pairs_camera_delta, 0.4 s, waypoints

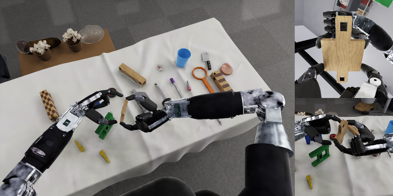R -69 45 607, -95 -22 -23, -21 97 -9, 70, tips 29 -8 146, 18 84 142, 2 26 75, -14 30 76, -32 34 79. L -102 35 641, 98 19 -10, 20 -97 11, 80, tips -16 -4 142, -7 97 136, 6 33 70, 22 35 69, 39 39 69. Camera 764, 1 -45 -89

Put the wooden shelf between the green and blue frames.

R: rotation rx=+0.0 ry=+0.1 rz=+0.0 grip=-45 thumb thumb_x=+0 thumb_y=+0 thumb_z=+0 index index_x=+0 index_y=+0 index_z=+0 | L: position x=+18 y=+10 z=+11 rotation rx=-0.5 ry=+0.3 rz=+0.4 grip=+7 index index_x=+0 index_y=-1 index_z=+0
